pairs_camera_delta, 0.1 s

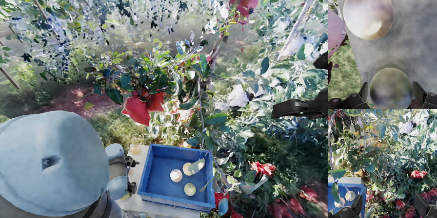R 349 18 384, 9 24 97, 99 4 -11, 88. L -206 435 724, -1 86 52, 97 14 -21, 78. Camera 1748, -6 -69 -73

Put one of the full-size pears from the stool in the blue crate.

L: position x=+0 y=-1 z=-1 grip=-13
